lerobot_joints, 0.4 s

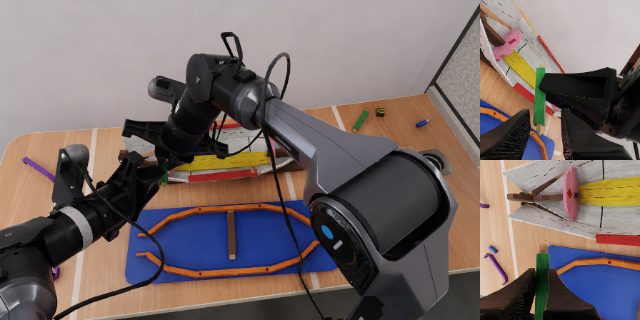R joints 27 99 -79 25 60 23, 309 95 162, 8 45 -89, -6 -89 -45, 11. L joints 35 64 -27 -71 62 33, 263 113 179, 69 -54 -49, 26 -45 86, 28. Camera -31 6 646, 56 -7 -83, -12 -99 0
{"right_j1.pos": 27.2, "right_j2.pos": 98.6, "right_j3.pos": -78.6, "right_j4.pos": 24.5, "right_j5.pos": 59.9, "right_j6.pos": 22.9, "right_grip.pos": 11, "left_j1.pos": 35.1, "left_j2.pos": 63.8, "left_j3.pos": -27.0, "left_j4.pos": -70.8, "left_j5.pos": 61.6, "left_j6.pos": 33.1, "left_grip.pos": 28}

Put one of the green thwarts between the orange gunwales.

{"right_j1.pos": 27.3, "right_j2.pos": 98.1, "right_j3.pos": -78.2, "right_j4.pos": 24.4, "right_j5.pos": 59.5, "right_j6.pos": 22.9, "right_grip.pos": 0, "left_j1.pos": 39.9, "left_j2.pos": 61.6, "left_j3.pos": -27.8, "left_j4.pos": -67.1, "left_j5.pos": 66.3, "left_j6.pos": 31.7, "left_grip.pos": 28}
